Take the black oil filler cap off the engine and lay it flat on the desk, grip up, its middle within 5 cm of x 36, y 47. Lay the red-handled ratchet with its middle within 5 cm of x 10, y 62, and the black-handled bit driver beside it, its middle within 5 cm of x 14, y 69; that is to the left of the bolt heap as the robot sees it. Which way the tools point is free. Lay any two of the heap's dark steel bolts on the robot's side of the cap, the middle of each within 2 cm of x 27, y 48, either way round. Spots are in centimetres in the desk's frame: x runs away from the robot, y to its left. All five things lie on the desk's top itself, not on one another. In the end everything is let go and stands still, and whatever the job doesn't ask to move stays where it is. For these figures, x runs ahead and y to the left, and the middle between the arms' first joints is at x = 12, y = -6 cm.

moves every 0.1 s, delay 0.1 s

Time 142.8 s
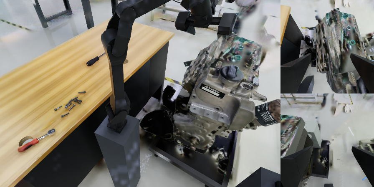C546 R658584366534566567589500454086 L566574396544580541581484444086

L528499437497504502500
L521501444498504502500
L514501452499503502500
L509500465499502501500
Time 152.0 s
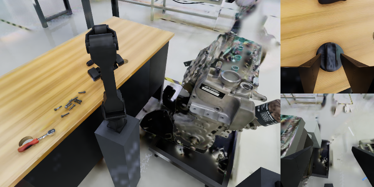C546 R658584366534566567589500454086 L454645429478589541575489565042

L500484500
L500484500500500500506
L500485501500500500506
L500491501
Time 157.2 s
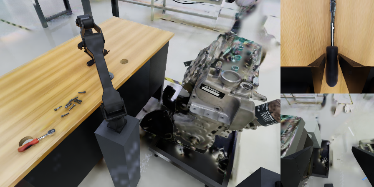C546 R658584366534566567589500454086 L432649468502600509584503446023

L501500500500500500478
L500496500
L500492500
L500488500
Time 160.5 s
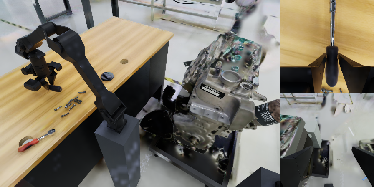C546 R658584366534566567589500454086 L388644400492600500531503595023

hold
hold
hold
L500505500
L500511500
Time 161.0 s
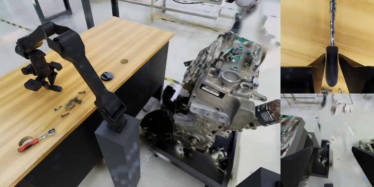C546 R658584366534566567589500454086 L388645400492600500530502595023

L500513500
L500511500
L500507500
L501505499
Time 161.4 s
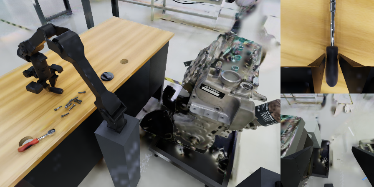C546 R658584366534566567589500454086 L388649400492600500530502595023

L501503499500500500520
L500502500500500500520
L500501500500501500518
hold
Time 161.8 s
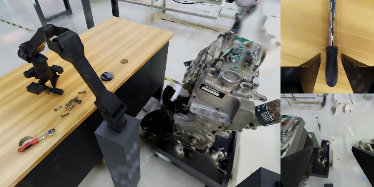C546 R658584366534566567589500454086 L388649400492600500530502595042

L501496500
L502492500
L501489500
L501488500
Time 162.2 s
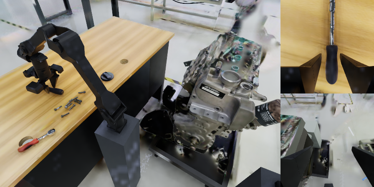C546 R658584366534566567589500454086 L389648400492600500531502595040

L501487500
L501487500
L501488500
L501488501
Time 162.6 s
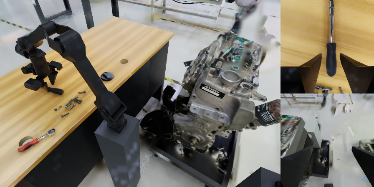C546 R658584366534566567589500454086 L389643400492600500531502595040

L502489501
L501488500
L501493500
L500497500
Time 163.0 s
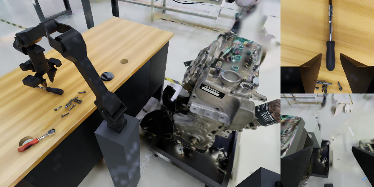C546 R658584366534566567589500454086 L390638400492600500531502595040

hold
hold
L498500495500498499500
L494501480500492499500
L490501459500485498500
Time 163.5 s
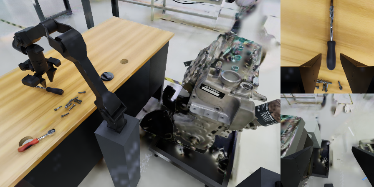C546 R658584366534566567589500454086 L389638399492600500529502596040

L489502440501478498500
L490501427501473498500
L497502418501469497500
L505502415502468497500
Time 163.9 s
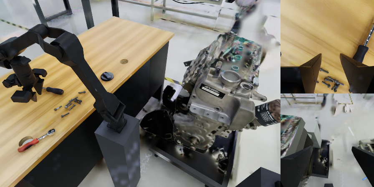C546 R658584366534566567589500454086 L386638374495600498497501600040

L513503417502467497500
L519503423502468498500
L523503433502471498500
L524503445502475498500
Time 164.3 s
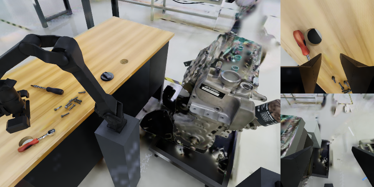C546 R658584366534566567589500454086 L392639342499600499453500588040

L520502461502481499500
L513501477501489499500
L505500492500496500500
hold
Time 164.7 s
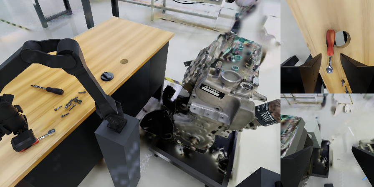C546 R658584366534566567589500454086 L399640328501600501434500575040

hold
hold
hold
L498505499
L496510498
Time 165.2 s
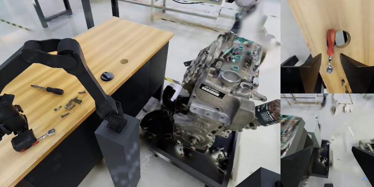C546 R658584366534566567589500454086 L399640328500600501434499575040

L496513497500501500500
L497514497
L498508499
L499508499
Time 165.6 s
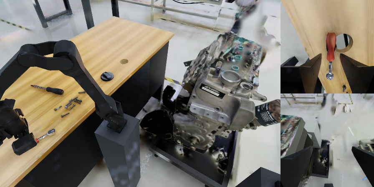C546 R658584366534566567589500454086 L398644327500600501435499576040

L499510500
L499509500
L500508500
L500508500
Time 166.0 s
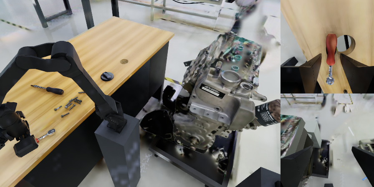C546 R658584366534566567589500454086 L397648327500600501435499576040

L500506501
L500504500
L500503500
L500503500500500500460
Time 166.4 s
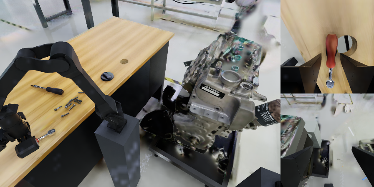C546 R658584366534566567589500454086 L397650327500600501435499576040

L500501500500500500460
L501501500501500499474
L500500500500500500483
L500500500500500500484
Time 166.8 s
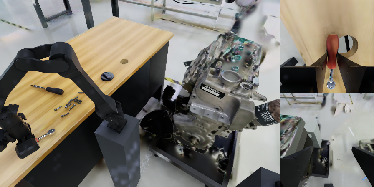C546 R658584366534566567589500454086 L397650327500600501435499576017

L501501500500500500484
L500495500
L500491500
L500488500
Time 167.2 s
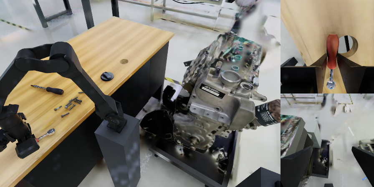C546 R658584366534566567589500454086 L397649327500600501435499576017

L499487500
L499487500
L499487500
L500492500
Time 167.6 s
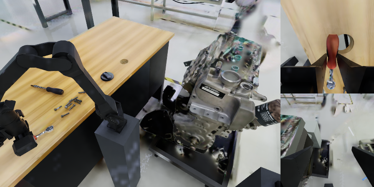C546 R658584366534566567589500454086 L398645327501600501435500576017

L499496500
hold
hold
L496500506500503500490
L488500521500510500490
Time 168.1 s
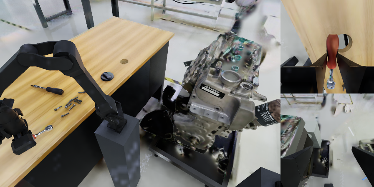C546 R658584366534566567589500454086 L397643327501600501435499576017

L479499543500518500490
L475500564500526500490
L477500580500531500490
L484501589500533500490
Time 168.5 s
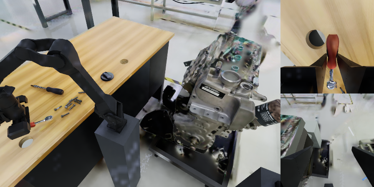C546 R658584366534566567589500454086 L389643346501600501458500591017

L493501589500532500490
L501501581500528501490
L505501565500522501490
L506502541500514500490
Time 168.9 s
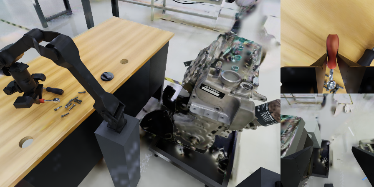C546 R658584366534566567589500454086 L386644380501600501499499600017

L502500516500506500490
L500499503
hold
hold
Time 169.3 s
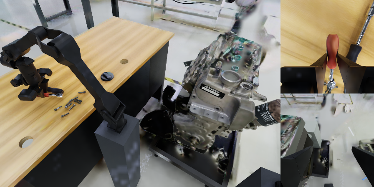C546 R658584366534566567589500454086 L387645387501600501508499600017

hold
L499505500
L500511500
L501510499
L500507500
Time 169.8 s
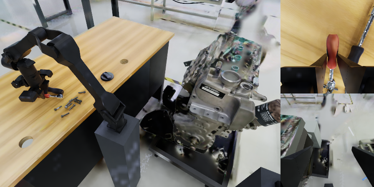C546 R658584366534566567589500454086 L387647387501600501508499600017

L499507501
L500507500
L501505499
L500503500500500500519
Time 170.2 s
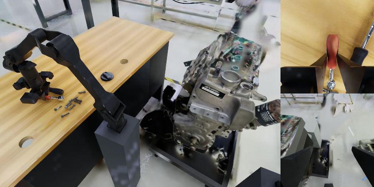C546 R658584366534566567589500454086 L387649387501600501508499600017

L500502500500500500519
L500500500500500500518
hold
L501494500
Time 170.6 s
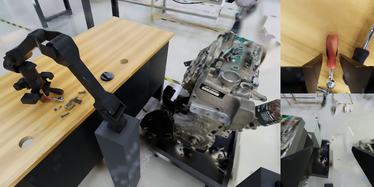C546 R658584366534566567589500454086 L387650387501600501508499600035

L501489500
L500485500
L501485500
L500485500500500500485
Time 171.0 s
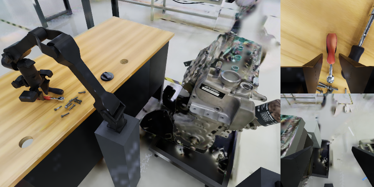C546 R658584366534566567589500454086 L387646387501600501508499600035

L500486500500500500485
L500491500500500500495
L500497500500500500506
hold
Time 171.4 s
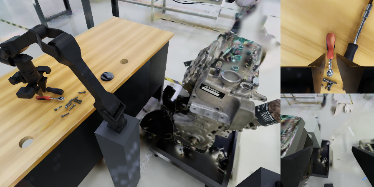C546 R658584366534566567589500454086 L387641387501600501508499600021

hold
hold
L506500503
L520498511500498500500
L539497520500496500500
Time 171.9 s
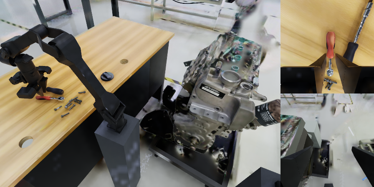C546 R658584366534566567589500454086 L389641387501600501508499600019

L554498524501495500500
L564501521501495499500
L566503515500495499500
L561505509500495499500
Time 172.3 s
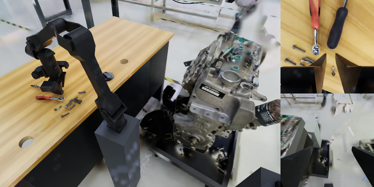C546 R658584366534566567589500454086 L410641396502600500501500600019

L549505503500495500500
L531504500501497500500
L513501500
L502500500
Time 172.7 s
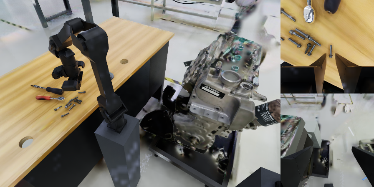C546 R658584366534566567589500454086 L427642398502600500496500600019

hold
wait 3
L501504501
L502508502
L503511502
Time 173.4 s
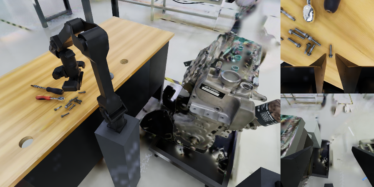C546 R658584366534566567589500454086 L427643398501600501496499600019

L502511501
L502512500
L501512500
L501508500
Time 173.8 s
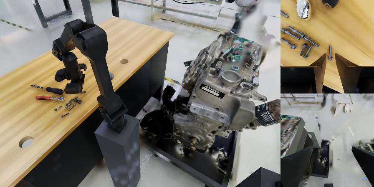C546 R658584366534566567589500454086 L428647398501600501497499600019

L500506500
L500507500
L501506499
L501504499
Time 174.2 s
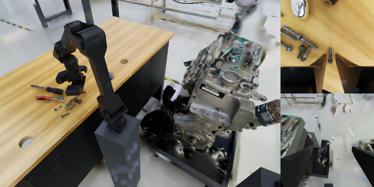C546 R658584366534566567589500454086 L428650398501600501497499600019

L501504500
L500502500500501500481
L500501500500501500481
L500500500500500500494
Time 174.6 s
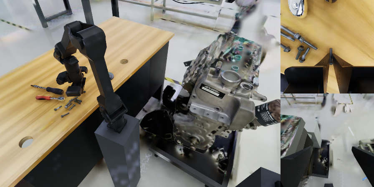C546 R658584366534566567589500454086 L428651398501600501497499600005

hold
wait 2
L500496499
L500491499
L500488500
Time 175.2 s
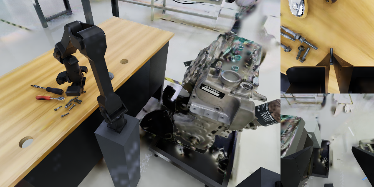C546 R658584366534566567589500454086 L428650398501600501497499600003

L500488501
L500488500
L500488500
L500492500
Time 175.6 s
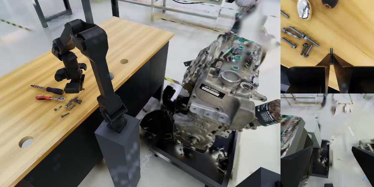C546 R658584366534566567589500454086 L428645398501600501497499600003

L500497500
hold
hold
L509501507500508500497
L528503520500525501497
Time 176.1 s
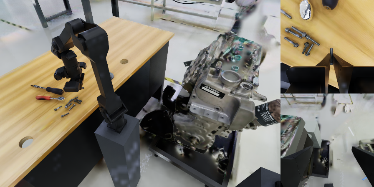C546 R658584366534566567589500454086 L428644399501600501498499600003

L545505527499538500497
L540505521499533500497
L519502509500516500497
L504501501500504500497
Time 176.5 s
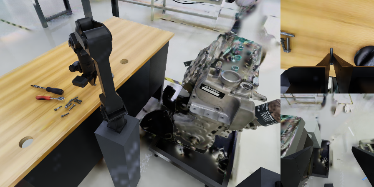C546 R658584366534566567589500454086 L442645407502600500538499592003

hold
hold
hold
L501506500
L500511499
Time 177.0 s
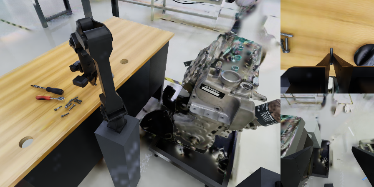C546 R658584366534566567589500454086 L442646407502600500540499592003

L500509499
L500506500
L500507501
L501507499
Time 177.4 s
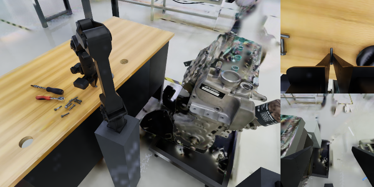C546 R658584366534566567589500454086 L442649407502600500540499592003

L501505500
L500503500500500500514
L500502500499499500509
L500501499499500500507
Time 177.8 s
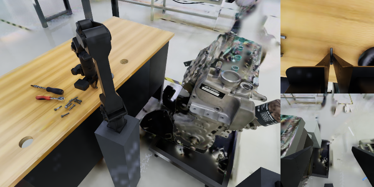C546 R658584366534566567589500454086 L442651407502600500540499592011

L500500500500500500494
L501494500500500500505
L500488500
L500485500
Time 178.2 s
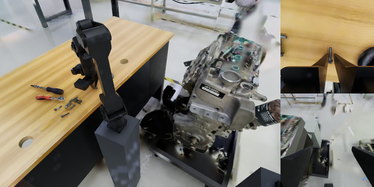C546 R658584366534566567589500454086 L442649407501600500540499592012

L500485500
L500485501500500500508
L500486500500500500508
L499491499
